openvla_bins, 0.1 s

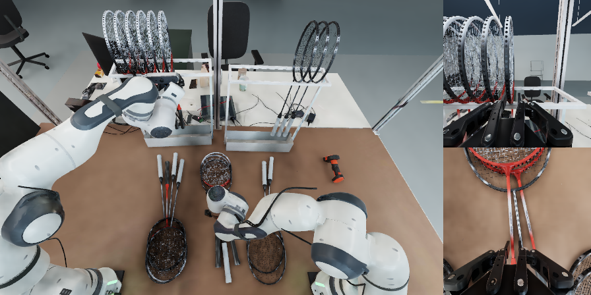R -20 379 1062, 0 56 83, 100 -1 0, 25. L -230 -337 862, -6 -82 56, 100 -4 5, 29. Camera 1116, 3 -58 -81

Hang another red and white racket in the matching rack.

125 126 129 128 126 127 70 128 128 128 128 128 128 82
